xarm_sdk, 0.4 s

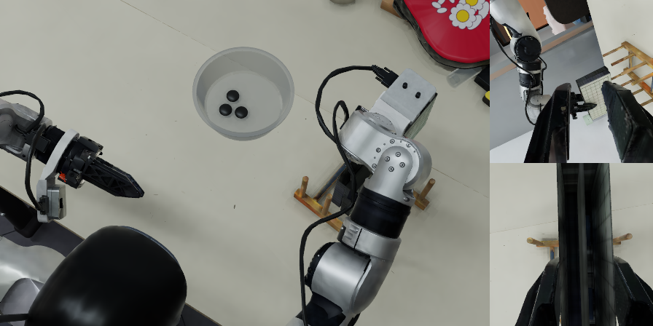R 435 -108 193, 54 -9 -84, -14 -99 1, 31. L 176 136 220, 10 -96 -26, 35 28 -89, 24. Camera -19 -158 1076, 33 21 -92, 53 -85 0
right.set_servo_cartesian([435.4, -107.9, 193.0, 179.4, -32.8, -8.0])
right.set_gripper_position(324)
left.set_servo_cartesian([176.0, 136.2, 219.6, -106.3, 21.3, 179.8])
left.set_gripper_position(252)

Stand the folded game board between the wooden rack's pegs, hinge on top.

right.set_servo_cartesian([435.3, -107.5, 187.5, 179.8, -32.9, -8.0])
right.set_gripper_position(0)
left.set_servo_cartesian([176.1, 136.3, 219.6, -106.3, 21.4, 179.8])
left.set_gripper_position(237)
